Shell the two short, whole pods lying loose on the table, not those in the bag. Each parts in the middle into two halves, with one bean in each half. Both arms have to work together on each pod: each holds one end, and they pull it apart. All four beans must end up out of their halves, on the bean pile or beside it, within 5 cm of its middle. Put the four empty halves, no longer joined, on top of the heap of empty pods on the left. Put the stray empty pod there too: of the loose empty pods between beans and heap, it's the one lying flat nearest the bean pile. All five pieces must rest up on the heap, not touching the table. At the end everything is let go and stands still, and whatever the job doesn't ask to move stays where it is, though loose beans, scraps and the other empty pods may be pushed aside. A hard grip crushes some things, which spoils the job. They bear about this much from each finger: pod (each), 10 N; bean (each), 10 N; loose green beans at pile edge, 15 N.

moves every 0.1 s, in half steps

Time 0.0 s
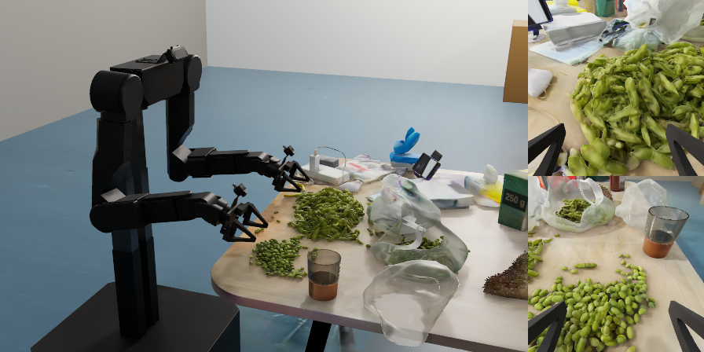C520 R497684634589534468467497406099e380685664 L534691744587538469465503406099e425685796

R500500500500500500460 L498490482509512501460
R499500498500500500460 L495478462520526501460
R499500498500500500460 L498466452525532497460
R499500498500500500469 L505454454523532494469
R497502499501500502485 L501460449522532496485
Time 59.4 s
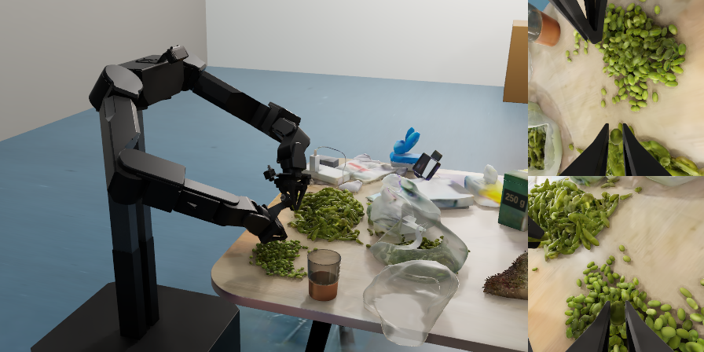C520 R514688638560564548538531413014e419621597 L523681667506584447435544562013e510630766

R509462514492500507500 L537486550511498496500
R511466517493500509500 L539490550511498496500
R513472519493502509500 L543494555513498495500
R515474529492500507500 L544498556514498497500
R515480535493498509500 L546502556514496497500e504486524
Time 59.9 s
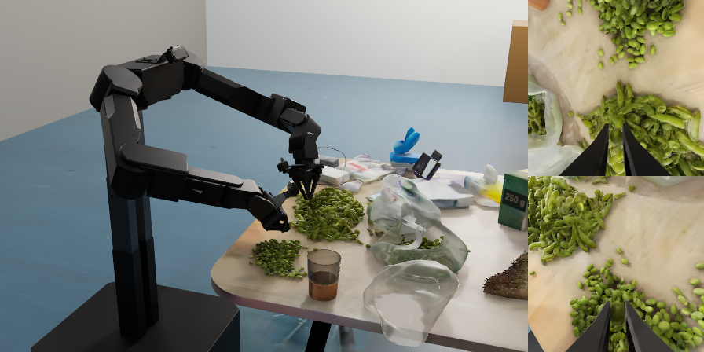C520 R515683639555573540532526409014e421618596 L533678680510589456435540565013e513624772

R518482544495496508500 L545508558514496497500e504490522
R521482546495496508500 L545508554513496495500
R518486543493496509500 L547508560513496495500
R519488542493498509500e536502517 L551506558513496495500
R519490542493498509500e536504517 L547512560516496496500
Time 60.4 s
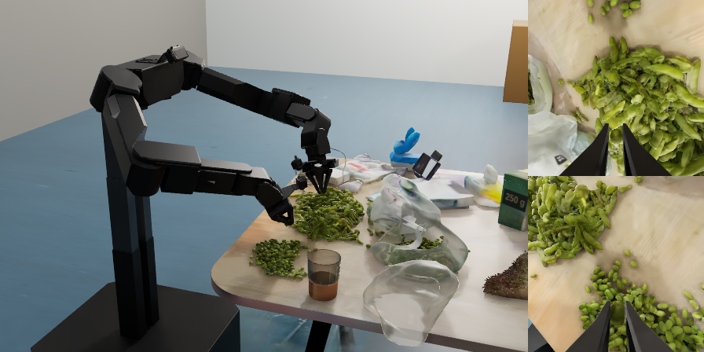C520 R518682646548581534528522407014e429617599 L545679694514593466434535567013e514620777

R522490543494498506500 L545522560518496496500
R522490539492498507500 L545524558518496496500
R523486534491498505500 L539522556514496497500
R517490528494496502500 L526516537510496498500
R509496524495496504500 L518520532510498498500
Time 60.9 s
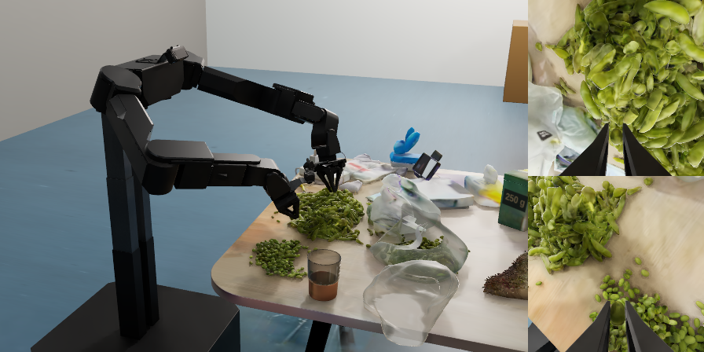C520 R522681653543585530527519406014e436617603 L555682705518595476433530568013e515616779

R509500518493498505500 L515524524510500498500
R514494521495498504500 L514524522508498499500
R513494519495498504500 L511520519508500499500
R511496513 L507516514506500498500
R509498512 L506514511506500498500
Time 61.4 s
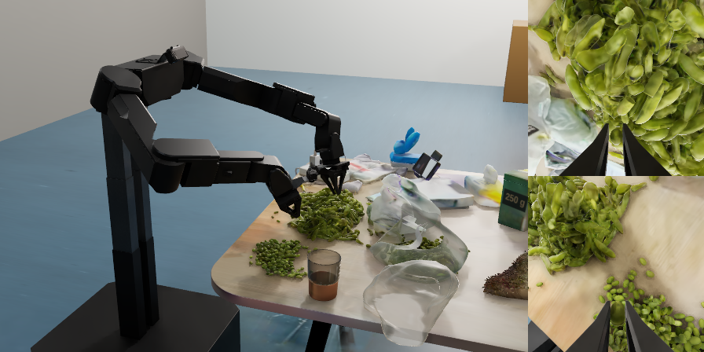C520 R523681656540587527527517405014e439617605 L558686710519596480433528568013e515615779

R508498510496498501500 L504514511
R508498510495498504500 L507516512506500500500
R510496511 L507514512506500498500
R513494508 L505512509
R510498503 L499508503e502490493
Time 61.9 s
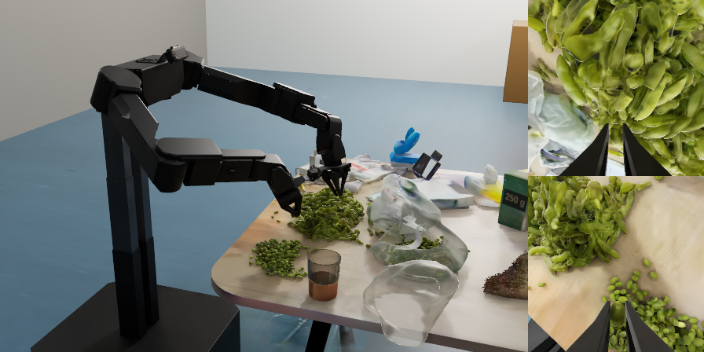C520 R523681658539588527527517405014e441617606 L560688712521596482432527569013e515615778

R508498499 L499508503e502490493
R508498499 L498504505
R508498499 L499504503
R508498499 L497506503
R507498502 L497506503
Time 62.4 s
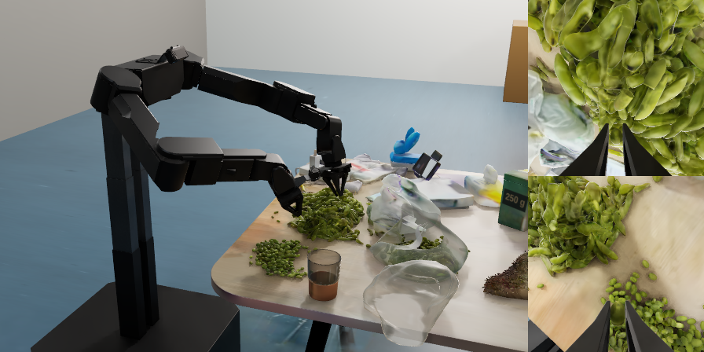C520 R524681657539588526527516405014e441616606 L560688712521596483433527569013e515614778

L499504503
hold
hold
hold
hold
L500500500502500499514
